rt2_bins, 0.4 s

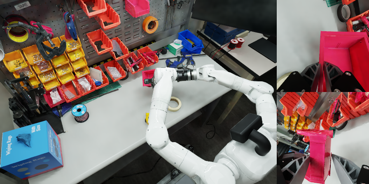R 619 -81 179, 65 71 -26, 25 -53 -81, 43. L 621 -4 168, 48 -21 -85, 72 -46 52, 2. Camera 41 565 1125, 49 -37 -79, -59 -80 1

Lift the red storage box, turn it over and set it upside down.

0 131 126 130 98 104 148 255 126 123 119 97 105 147 255
